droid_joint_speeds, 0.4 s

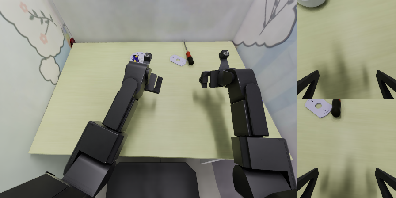R joints -13 11 -2 -92 -12 6 68, 599 -262 80, 60 5 -80, 8 -100 -1, 99. L joints 18 3 -24 91 2 9 -86, 564 42 82, 37 -10 -92, -27 -96 0, 99. Torso joints 60. Base. Camera 218 27 556, 50 0 -86, 0 -100 0

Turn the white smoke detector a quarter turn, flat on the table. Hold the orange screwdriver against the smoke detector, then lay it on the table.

[0.00, 0.00, 0.00, 0.00, 0.00, 0.00, 0.00, 0.01, 0.00, 0.00, 0.00, 0.00, 0.00, 0.00, 0.00, 0.01, 0.000, 0.049, 0.014, 0.000]
